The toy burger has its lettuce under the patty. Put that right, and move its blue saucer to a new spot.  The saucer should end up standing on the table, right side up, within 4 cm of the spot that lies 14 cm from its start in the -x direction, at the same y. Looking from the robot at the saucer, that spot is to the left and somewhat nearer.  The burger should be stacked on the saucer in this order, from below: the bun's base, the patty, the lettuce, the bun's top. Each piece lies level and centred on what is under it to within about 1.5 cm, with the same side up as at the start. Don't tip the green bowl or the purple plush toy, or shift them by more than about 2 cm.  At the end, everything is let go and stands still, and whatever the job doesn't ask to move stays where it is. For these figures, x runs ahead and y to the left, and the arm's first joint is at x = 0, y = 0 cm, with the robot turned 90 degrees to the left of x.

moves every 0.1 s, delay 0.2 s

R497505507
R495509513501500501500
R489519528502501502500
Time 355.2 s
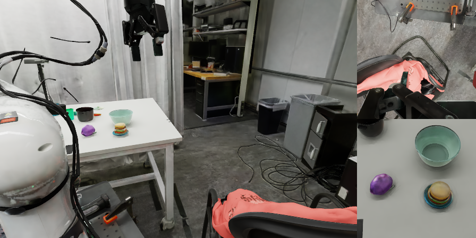C522 R481513376510598483431519570088e400462297

R484528542503502503500
R479538557504502504500
R476544567505503506500
R475548573506503507500
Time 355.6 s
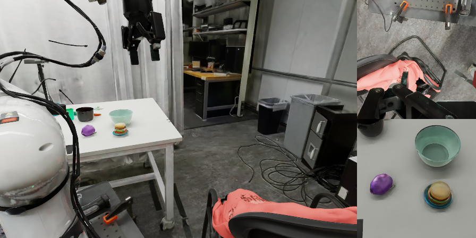C522 R477519384508599485431516570088e402461300

R474549575506504508500
R474548576506504509500
R473548576507505510500
R473546577508505511500
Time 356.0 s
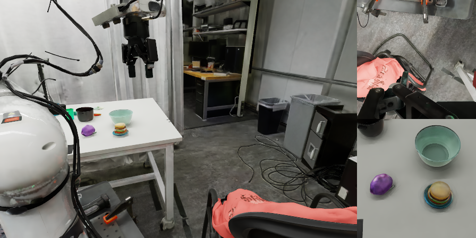C522 R469534407500600491432507573088e410456309

R472544579508505511500
R472542581508505512500
R471542582508505512500
R471542583508505513500
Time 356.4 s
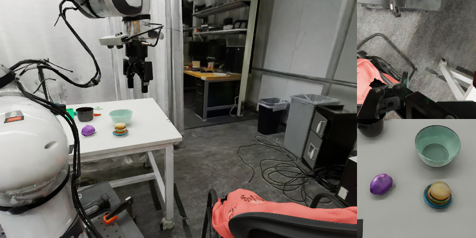C522 R462548428491600499434495575088e421452322

R471542584508505513500
R470542584508506513500
R470542585508506513500
R469542585509506513500
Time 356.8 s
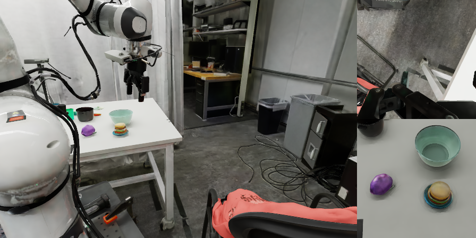C522 R454560449482598508438483576088e435453337

R469542586509505514500
R470543586508505513500
R470543586508505513500
R471543587507505512500
